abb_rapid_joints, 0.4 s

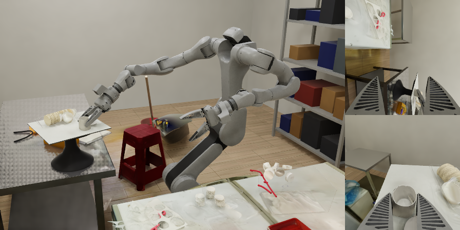R joints -27 -33 -56 -79 71 -40 -19, 809 -69 249, 77 30 -56, 37 -93 0, 63. L joints 153 -17 -12 -163 -97 20 26, 365 253 273, 93 -2 -37, 37 0 93, 119. Camera 956 1687 911, -32 -88 -34, -94 34 0
T_ROB_R: MoveAbsJ [-27.4,-33.1,-56.0,-79.4,70.9,-39.9,-19.3], vmax, fine, tool0;
T_ROB_R: g_MoveTo 63.5;
T_ROB_L: MoveAbsJ [152.9,-16.6,-12.1,-163.1,-97.2,20.1,25.8], vmax, fine, tool0;
T_ROB_L: g_MoveTo 118.9;

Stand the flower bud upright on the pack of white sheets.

T_ROB_R: MoveAbsJ [-25.6,-33.6,-54.6,-81.2,73.2,-43.3,-21.0], vmax, fine, tool0;
T_ROB_R: g_MoveTo 55.2;
